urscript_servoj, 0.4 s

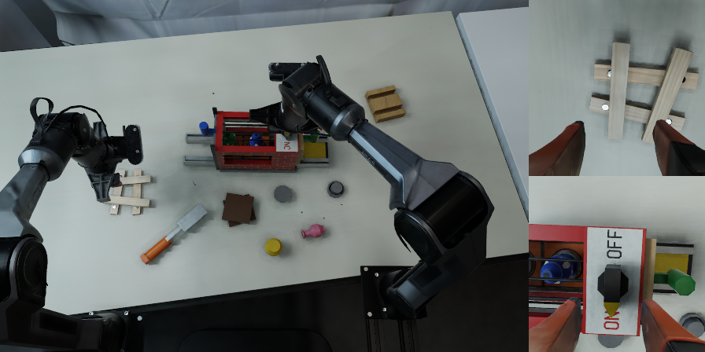R joints 31 103 -84 -5 66 41, 346 -119 170, 21 -1 -98, -15 -99 -2, 37. L joints 2 102 -64 -2 55 83, 325 261 93, 5 -1 -100, -100 -3 -5, 46. Camera 6 -2 869, 32 -7 -94, -14 -99 2
servoj([0.5348, 1.8012, -1.4622, -0.0903, 1.1485, 0.7132]) # right
rq_move(161) # right
servoj([0.0301, 1.7846, -1.1161, -0.0298, 0.9570, 1.4571]) # left
rq_move(139) # left

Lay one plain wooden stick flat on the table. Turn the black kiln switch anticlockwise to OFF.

rq_move(163) # right
servoj([0.0299, 1.8550, -1.1464, -0.0336, 0.9597, 1.5090]) # left
rq_move(141) # left
